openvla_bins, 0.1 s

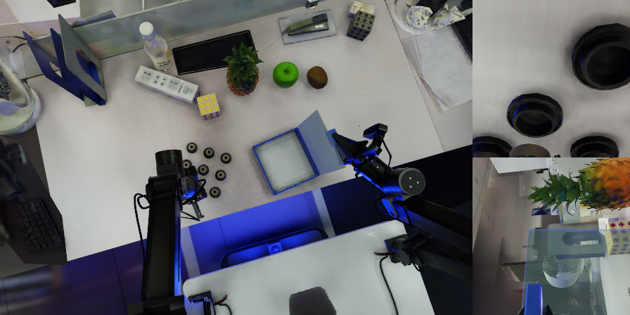R 248 -49 723, -76 -65 3, -12 19 98, 8. L -110 84 839, 19 8 98, -38 -91 15, 21. Camera 882, 1 -13 -99

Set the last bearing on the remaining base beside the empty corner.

128 128 128 128 128 128 0 127 129 130 128 128 128 28
